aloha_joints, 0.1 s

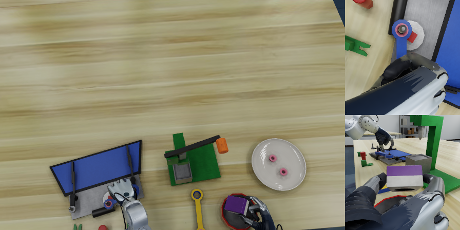R joints 34 -44 17 1 19 -47 -8, 178 -160 105, 40 92 -1, 92 -40 1, 45, tips 15 66 138, 16 125 135, -1 78 86, -15 79 84, -29 84 78. L joints -10 43 -48 -24 100 72 -70, 252 213 66, 2 12 -99, 89 45 7, 28, tips -6 78 133, -8 120 132, 4 82 83, 18 84 81, 32 88 73. Camera 71 45 1030, 43 0 -90, -5 -100 -2
[-0.183, 0.743, -0.841, -0.420, 1.748, 1.254, -1.223, 0.31, -0.006, 0.078, 0.133, -0.008, 0.120, 0.132, 0.004, 0.082, 0.083, 0.018, 0.084, 0.081, 0.032, 0.088, 0.073, 0.593, -0.770, 0.302, 0.024, 0.337, -0.812, -0.139, 0.49, 0.015, 0.066, 0.138, 0.016, 0.125, 0.135, -0.001, 0.078, 0.086, -0.015, 0.079, 0.084, -0.029, 0.084, 0.078]

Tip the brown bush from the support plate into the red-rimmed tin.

[-0.183, 0.743, -0.841, -0.420, 1.748, 1.254, -1.223, 0.35, -0.006, 0.079, 0.133, -0.008, 0.120, 0.132, 0.004, 0.082, 0.083, 0.018, 0.084, 0.081, 0.032, 0.088, 0.073, 0.601, -0.767, 0.313, 0.029, 0.342, -0.827, -0.131, 0.00, 0.015, 0.066, 0.138, 0.016, 0.125, 0.135, -0.001, 0.078, 0.086, -0.015, 0.079, 0.084, -0.029, 0.084, 0.078]
